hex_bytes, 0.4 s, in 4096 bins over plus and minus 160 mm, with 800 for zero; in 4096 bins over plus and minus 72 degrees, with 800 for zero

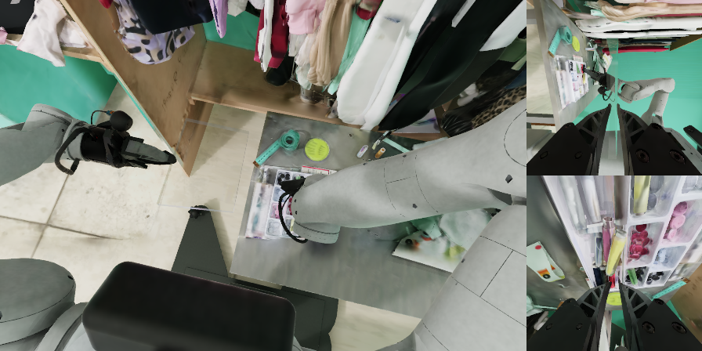R 123 733 227, 11 90 43, -97 0 25, 17. L -185 566 233, 98 7 -19, 7 -100 -1, 14. Camera 767, 0 94 33, 100 0 0

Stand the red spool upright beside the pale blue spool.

7F57FD836800800800CC6800800800800800800FFF
